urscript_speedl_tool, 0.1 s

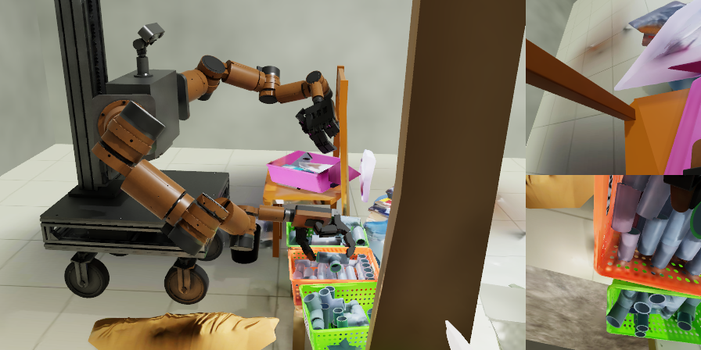R 209 841 1515, 4 87 -49, -84 29 45, 93, tips -89 -60 159, -145 -171 142, -108 -179 148, -37 -90 42, -19 -109 35. L 266 631 2116, 34 84 42, 55 19 -82, 57, tips -96 73 150, -108 132 156, -83 148 151, -37 90 43, -18 109 35. Camera 973, 0 34 94, 100 0 0

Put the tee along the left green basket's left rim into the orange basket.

speedl(in_tool([-0.003, 0.011, 0.015, 0.00, 0.00, 0.00]), a=5) # right
rq_move(98) # right
set_thumb([0.000, 0.000, 0.000]) # right
set_index([0.000, 0.000, 0.000]) # right
set_middle([0.000, 0.000, 0.000]) # right
set_ring([0.000, 0.000, 0.000]) # right
set_little([0.000, 0.000, 0.000]) # right
speedl(in_tool([0.000, 0.000, 0.000, 0.00, 0.00, 0.00]), a=5) # left
rq_move(160) # left
set_thumb([0.000, 0.000, 0.000]) # left
set_index([0.000, 0.000, 0.000]) # left
set_middle([0.000, 0.000, 0.000]) # left
set_ring([0.000, 0.000, 0.000]) # left
set_little([0.000, 0.000, 0.000]) # left
